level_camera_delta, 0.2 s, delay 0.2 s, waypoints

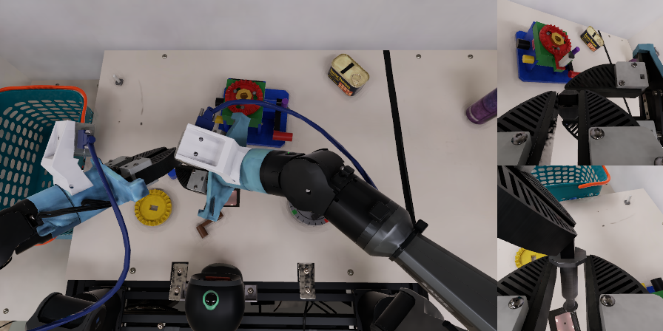R -108 471 153, -74 60 29, 30 -9 95, 25. L -137 444 149, 64 49 59, 73 -62 -28, 18. Camera 685, -1 96 29, 100 1 0

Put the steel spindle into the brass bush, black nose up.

R528482486500500500499 L499497499501500501482
